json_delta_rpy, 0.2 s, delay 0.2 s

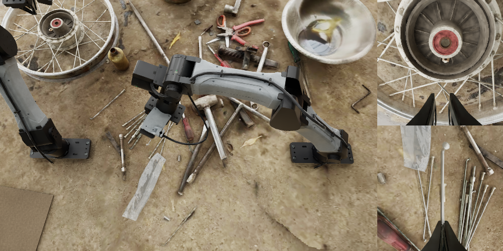R 66 91 104, -28 31 -91, 38 90 19, 3. L 447 536 159, 10 7 -99, -99 -10 -11, 16. Camera -141 -11 767, 29 2 -96, 2 -100 -1

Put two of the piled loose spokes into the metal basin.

{"right": {"position": {"x": 0.1, "y": 0.3, "z": 0.5}, "grip": 0.00}, "left": {"grip": 0.17}}
